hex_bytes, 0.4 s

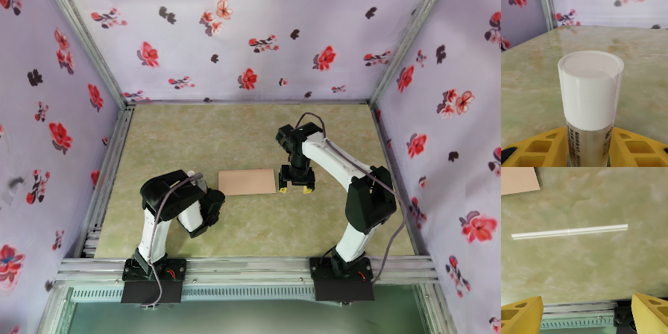R 151 825 407, 0 98 -19, 100 -1 -5, 60. L -213 917 483, -45 17 88, 89 7 44, 25. Camera 960, 0 86 51, 100 0 0

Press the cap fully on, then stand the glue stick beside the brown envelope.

8018018068008008005AE7F38028057F87F07FCFFF
